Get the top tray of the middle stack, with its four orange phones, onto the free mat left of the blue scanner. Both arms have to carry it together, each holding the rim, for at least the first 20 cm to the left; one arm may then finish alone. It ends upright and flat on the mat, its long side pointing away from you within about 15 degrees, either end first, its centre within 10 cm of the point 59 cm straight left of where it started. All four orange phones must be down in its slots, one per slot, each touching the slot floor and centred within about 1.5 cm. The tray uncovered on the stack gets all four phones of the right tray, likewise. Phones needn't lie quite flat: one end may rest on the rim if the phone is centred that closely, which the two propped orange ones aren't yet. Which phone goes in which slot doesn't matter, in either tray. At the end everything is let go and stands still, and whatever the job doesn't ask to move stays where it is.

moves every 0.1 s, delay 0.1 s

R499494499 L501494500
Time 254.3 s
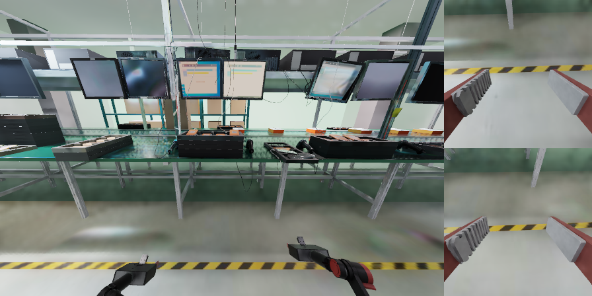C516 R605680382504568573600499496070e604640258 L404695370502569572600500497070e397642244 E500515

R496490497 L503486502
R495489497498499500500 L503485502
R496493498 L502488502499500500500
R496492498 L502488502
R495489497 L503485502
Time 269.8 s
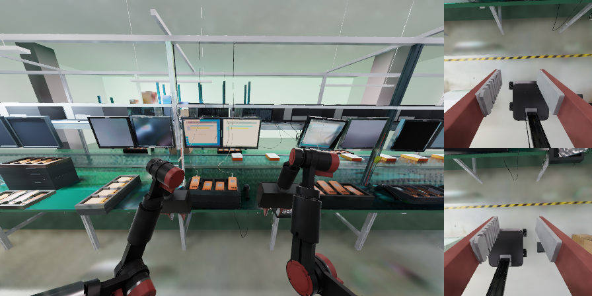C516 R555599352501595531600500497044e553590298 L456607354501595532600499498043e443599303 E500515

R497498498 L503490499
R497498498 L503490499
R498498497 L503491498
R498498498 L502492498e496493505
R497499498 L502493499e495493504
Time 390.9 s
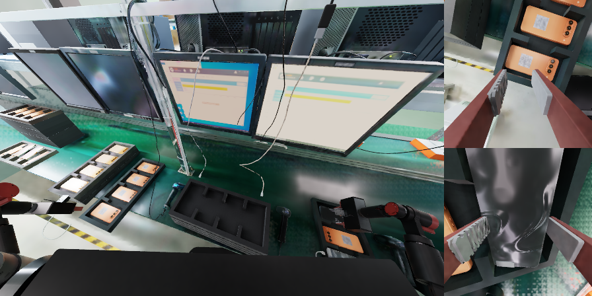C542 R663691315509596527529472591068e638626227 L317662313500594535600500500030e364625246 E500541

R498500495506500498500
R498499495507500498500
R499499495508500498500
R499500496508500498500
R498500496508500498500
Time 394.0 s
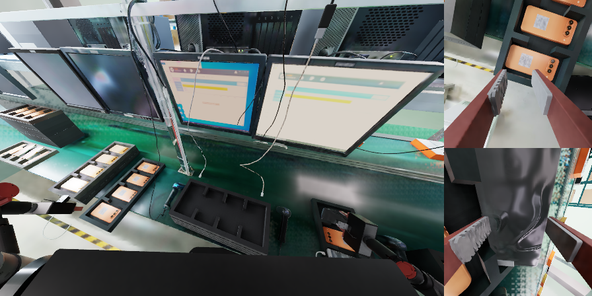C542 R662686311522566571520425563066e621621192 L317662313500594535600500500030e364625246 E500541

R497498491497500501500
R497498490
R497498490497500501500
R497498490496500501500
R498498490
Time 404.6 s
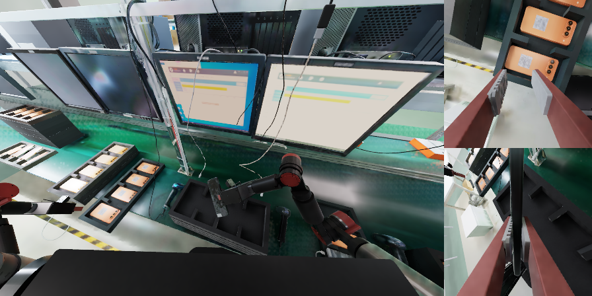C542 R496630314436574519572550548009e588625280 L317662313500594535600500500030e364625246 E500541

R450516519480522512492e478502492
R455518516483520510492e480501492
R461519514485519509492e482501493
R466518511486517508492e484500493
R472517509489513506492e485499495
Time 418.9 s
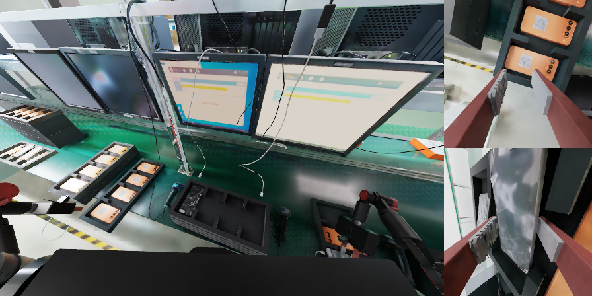C542 R643690269471571436509569572045e647617253 L317662313500594535600500500030e364625246 E500541

R498499491
R500494493
R501490495
R501488497
R501487496501501500500
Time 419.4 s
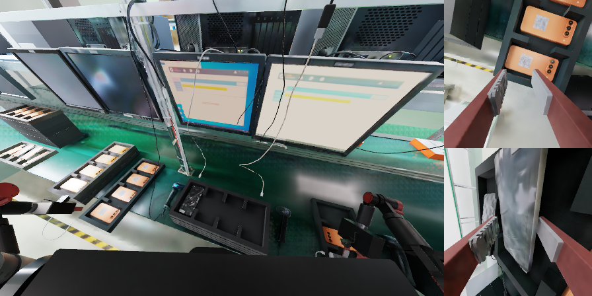C542 R643688265471571435509569572045e649617247 L317662313500594535600500500030e364625246 E500541

R501488495504501499500
R501489493506501498500
R500490491509501498500
R500491490512502497500
R499494488514502496500
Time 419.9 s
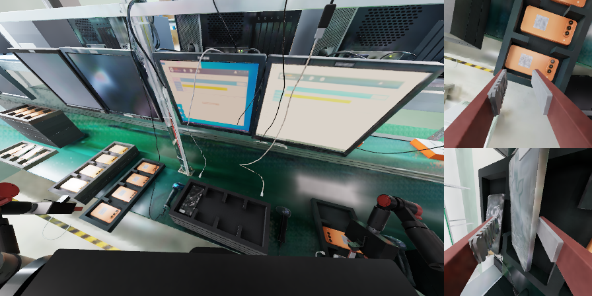C542 R643682263472579446513559580045e653614235 L317662313500594535600500500030e364625246 E500541

R498497487515502496500
R499499490511502497460
R500500493506501498460
R500500497503500500464
R500500498501500500476
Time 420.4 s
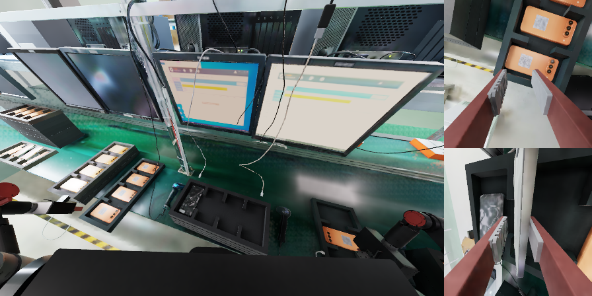C542 R642680258476590463518541589017e657607216 L317662313500594535600500500030e364625246 E500541

R500500499500500500488
R500500500500499500491
R500500501500499500491
R500500500500499501491
hold
hold
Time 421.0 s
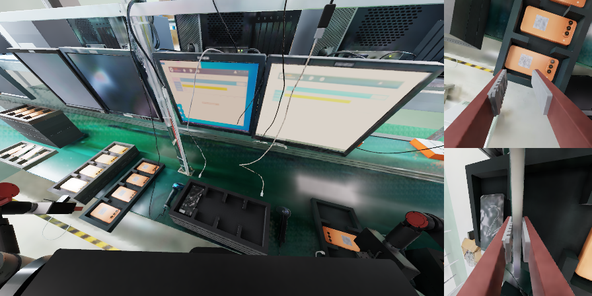C542 R642680258475590464520541589009e657606216 L317662313500594535600500500030e364625246 E500541

R500494501
R500488502
R501491501
R501492501
R500488502
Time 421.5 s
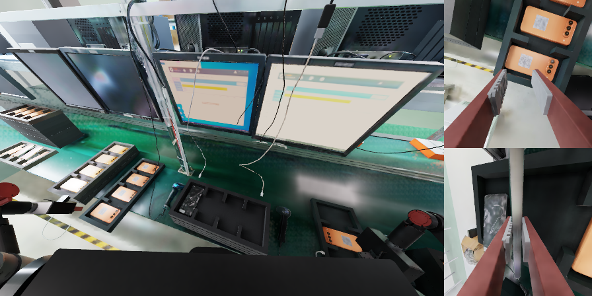C542 R642677258475590463517541589009e658605216 L317662313500594535600500500030e364625246 E500541

R500486503
R501486503
R501490502
R500493501
R500493501
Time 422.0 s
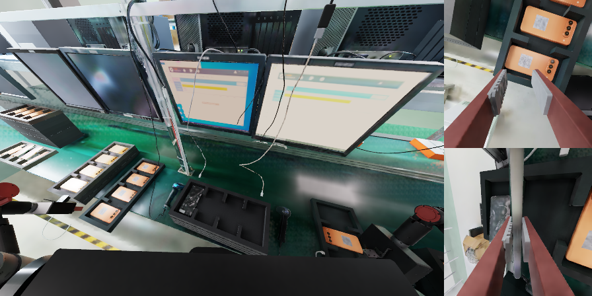C542 R642671259475590463517541589009e659604217 L317662313500594535600500500030e364625246 E500541

R500496501
hold
hold
hold
hold
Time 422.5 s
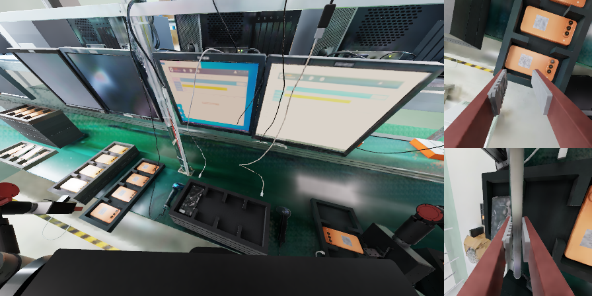C542 R642669259475590463517542589009e659603217 L317662313500594535600500500030e364625246 E500541

hold
R498499501500501500492e500501500
R493499503500503500492e498503501
R485499506500504501492e495507503
R477497509501505502492e493511505
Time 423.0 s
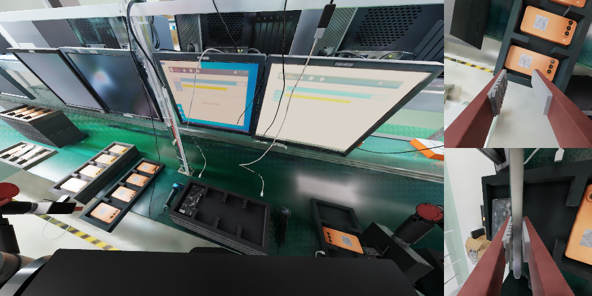C542 R641669260474590464521542589009e659604218 L317662313500594535600500500030e364625246 E500541

R471496512501507502492e491514507
R466494513500509502492e489516509
R462492514500509503492e487518512
R458490515500509504492e484520514
R456487515499510504492e483520516
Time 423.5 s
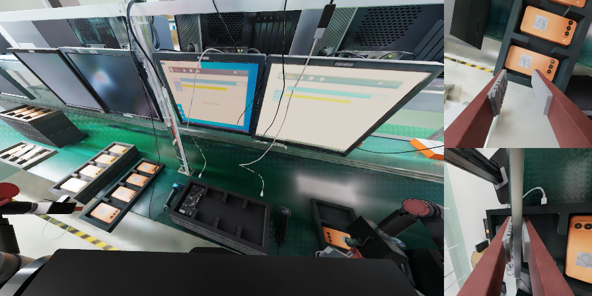C542 R623666267465589469533542584009e653613222 L317662313500594535600500500030e364625246 E500541

R455484515499510503492e481520518
R455482514499509503492e480520519
R456480513499509504492e479518520
R457479511499509503492e478517521
R459478509499509503492e477516522
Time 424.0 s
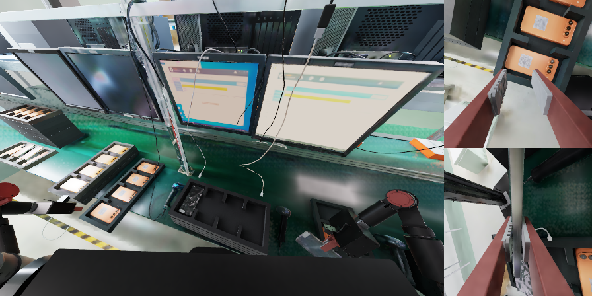C542 R599656275454585475546547575009e643623233 L317662313500594535600500500030e364625246 E500541

R462478507498508503492e477514522
R465479505498507502492e477512523
R468479504499507502492e478510522
R471480503499506501492e479508520
R475483502499505501492e480506520
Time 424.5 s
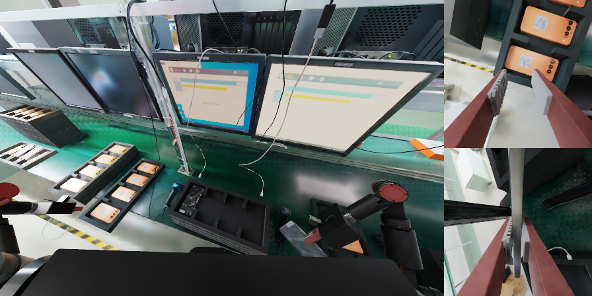C542 R580644278448583479556552565009e631629244 L317662313500594535600500500030e364625246 E500541

R479485501499505501492e482505516
R483487500499504501492e485503514
R487489500500503501492e488502511
R491492500e491501508
R494496500500501500492e495500505
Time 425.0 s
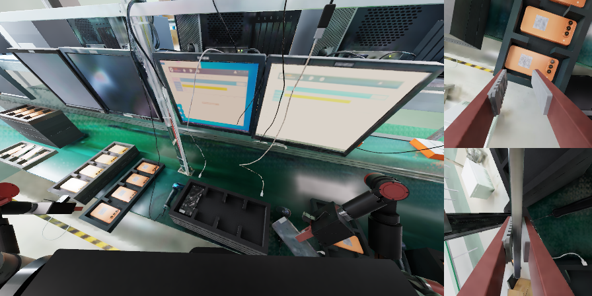C542 R570637278445582482560553560009e623632252 L317662313500594535600500500030e364625246 E500541

R498499500e498500502
hold
hold
hold
hold
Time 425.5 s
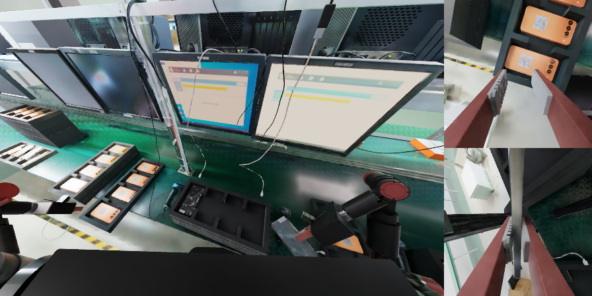C542 R570637278445582482561553559009e622632253 L317662313500594535600500500030e364625246 E500541

hold
R496500503499502500492e498500501
R484501509498506501492e494501503
R471503517496511503492e489503504
R459505525494515503492e485504505
R448506531493519503492e482504508
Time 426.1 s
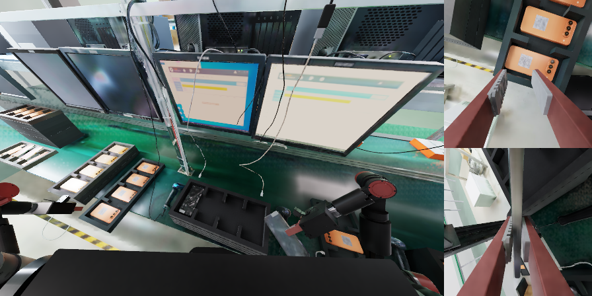C542 R560638284441580486566557548009e618633254 L317662313500594535600500500030e364625246 E500541

R440507534492521504492e478504508
R436509535492522505492e476504508
R433510535492523504492e475503507
R432509532493522504492e474502509
R434508529495521505492e476501508
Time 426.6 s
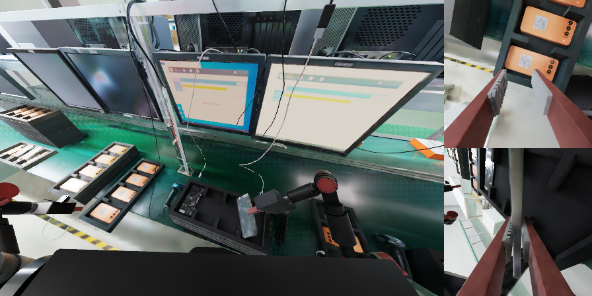C542 R527643303432574502573567507009e606634259 L317662313500594535600500500030e364625246 E500541

R437506525497519505492e477500507
R442504519498516505492e478499507
R450502514499513506492e481499505
R459500510500510505492e485499504
R470499506501507504492e488499504
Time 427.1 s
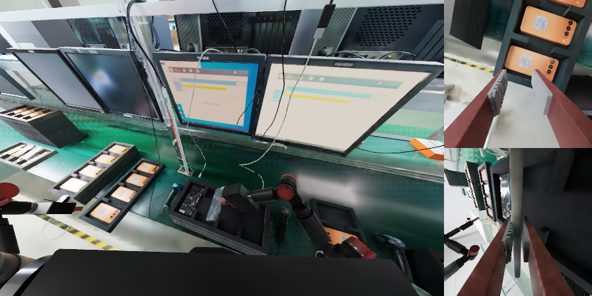C542 R496646315429567520564574481009e595635263 L317662313500594535600500500030e364625246 E500541

R483499503501503502492e493499502
R494499501e497499501
hold
hold
hold
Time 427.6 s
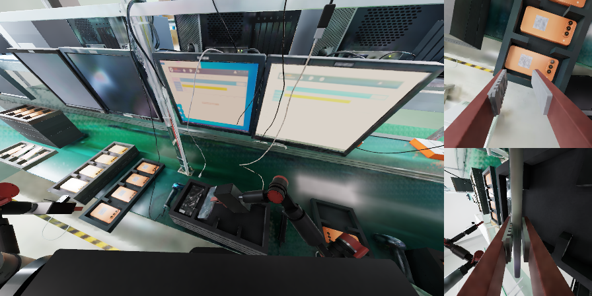C542 R489646316428565524562576479009e592634264 L317662313500594535600500500030e364625246 E500541

hold
R499506501
R499512502
R499514501
R499514501
R499513501
R498512501
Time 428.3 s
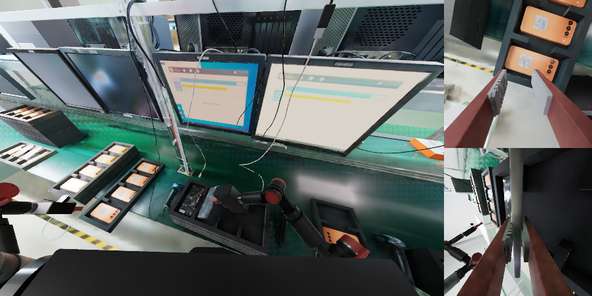C542 R489651318428565524561576479009e593635262 L317662313500594535600500500030e364625246 E500541

R496512501
R496513501
R497510501
R497507501
R496507501
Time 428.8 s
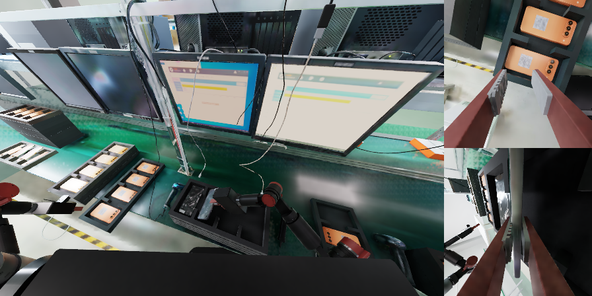C542 R487657319428565524561576479009e593635260 L317662313500594535600500500030e364625246 E500541

R497503501500500500514
R498500501
R498499501500500500511
R498498500
R500501499499500498510
